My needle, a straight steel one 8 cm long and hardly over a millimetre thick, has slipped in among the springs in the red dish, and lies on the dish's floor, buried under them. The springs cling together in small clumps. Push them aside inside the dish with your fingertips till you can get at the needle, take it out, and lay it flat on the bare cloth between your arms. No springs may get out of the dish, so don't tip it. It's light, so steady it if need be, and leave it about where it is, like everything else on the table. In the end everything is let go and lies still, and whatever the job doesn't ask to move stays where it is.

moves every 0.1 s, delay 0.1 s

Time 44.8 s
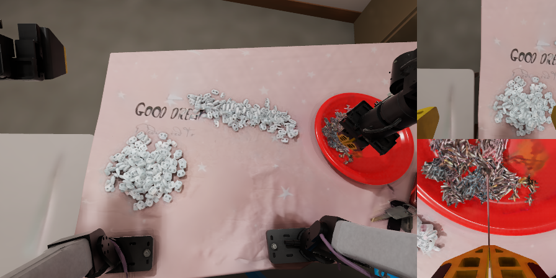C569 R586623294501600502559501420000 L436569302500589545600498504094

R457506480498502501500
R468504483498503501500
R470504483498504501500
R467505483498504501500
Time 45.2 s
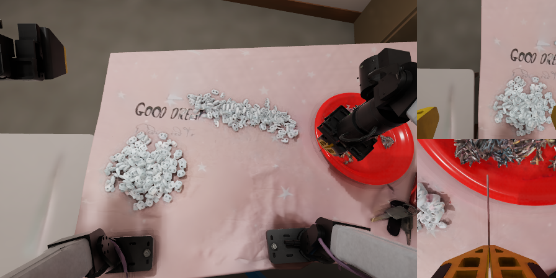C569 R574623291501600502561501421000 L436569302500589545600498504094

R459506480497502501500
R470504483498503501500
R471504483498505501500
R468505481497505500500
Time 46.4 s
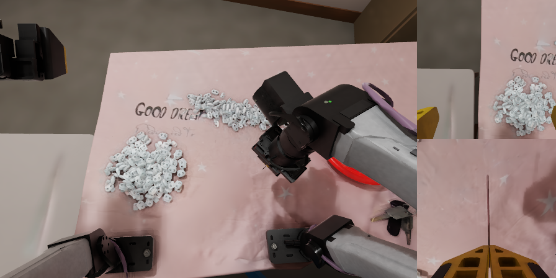C569 R539624280500600500564500423000 L436569302500589545600498504094

R460505488499503500500
R469502493500504501500
R471507495501505501500
R469512493500505501500
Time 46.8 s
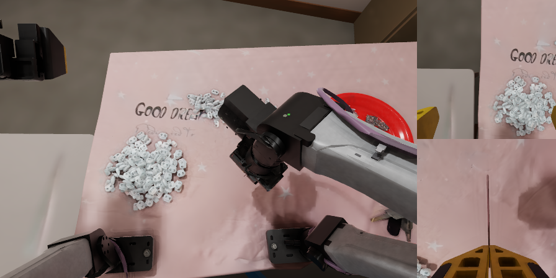C569 R528626276501600500565499424000 L436569302500589545600498504094

R468514492500504500500
R471520495500504501500
R477522498501505501500
R481523499501504501500
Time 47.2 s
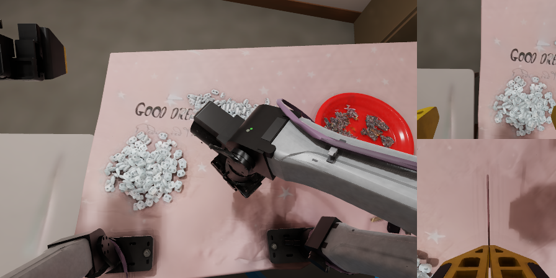C569 R519631274501600499565498424000 L436569302500589545600498504094

R485523498500503501500
R490521498
R495519496
R499519495
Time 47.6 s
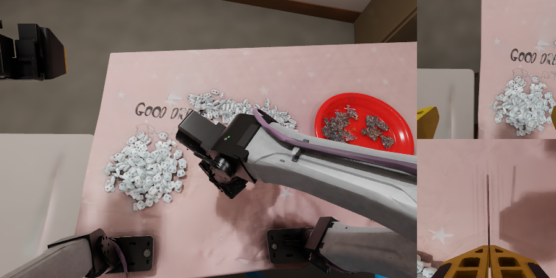C569 R514635274500600500564500423000 L436569302500589545600498504094

R502517496
R504517496
R505516496
R506517496
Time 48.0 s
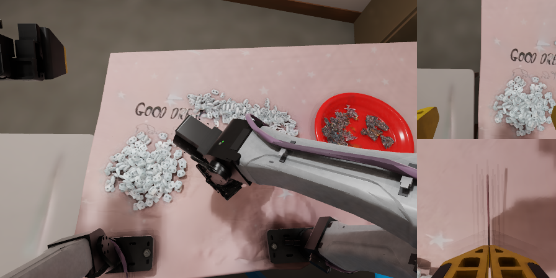C569 R512639274499600501564501423000 L436569302500589545600498504094

R506517495
R506514495
R506510495
R506508495
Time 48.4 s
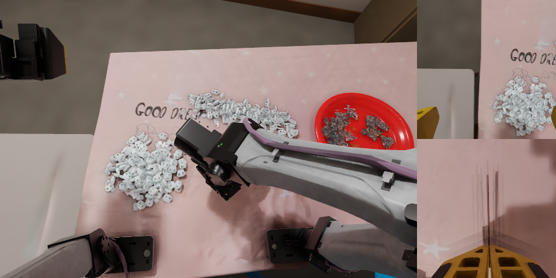C569 R512642274499600501563501423000 L436569302500589545600498504094

R507507495
R507507494
R508507494498501498500
R507506495
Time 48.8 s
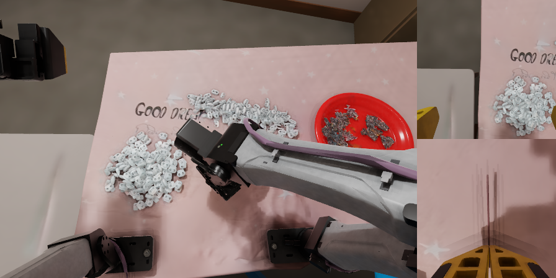C569 R513642274499600501563501423000 L436569302500589545600498504094

R504504497
hold
hold
hold
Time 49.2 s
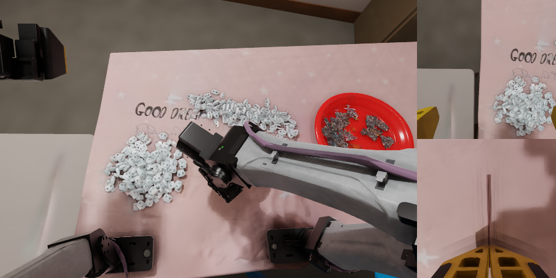C569 R514643273500600500563500422000 L436569302500589545600498504094

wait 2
R501500500500500499514
R500499500500500500510
R500498500500500500517
R500496500500500500509
